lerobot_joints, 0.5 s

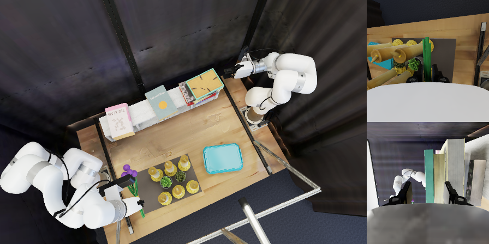R joints -120 -18 -5 15 66 103 -60, 251 -408 263, 16 99 0, 0 0 -100, 51. L joints -51 -38 -4 57 12 81 -141, -242 304 414, -5 -32 -95, 5 94 -32, 14. Camera -294 112 1481, 29 -13 -95, -41 -91 0
{"right_j1.pos": -119.8, "right_j2.pos": -17.8, "right_j3.pos": -4.7, "right_j4.pos": 15.3, "right_j5.pos": 66.4, "right_j6.pos": 103.5, "right_j7.pos": -59.9, "right_grip.pos": 57, "left_j1.pos": -50.7, "left_j2.pos": -37.8, "left_j3.pos": -3.9, "left_j4.pos": 57.4, "left_j5.pos": 11.5, "left_j6.pos": 81.1, "left_j7.pos": -140.5, "left_grip.pos": 16}

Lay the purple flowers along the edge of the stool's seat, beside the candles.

{"right_j1.pos": -119.8, "right_j2.pos": -17.8, "right_j3.pos": -4.7, "right_j4.pos": 15.3, "right_j5.pos": 66.4, "right_j6.pos": 103.5, "right_j7.pos": -59.9, "right_grip.pos": 58, "left_j1.pos": -50.3, "left_j2.pos": -37.2, "left_j3.pos": -3.9, "left_j4.pos": 49.5, "left_j5.pos": 12.3, "left_j6.pos": 72.8, "left_j7.pos": -142.3, "left_grip.pos": 0}
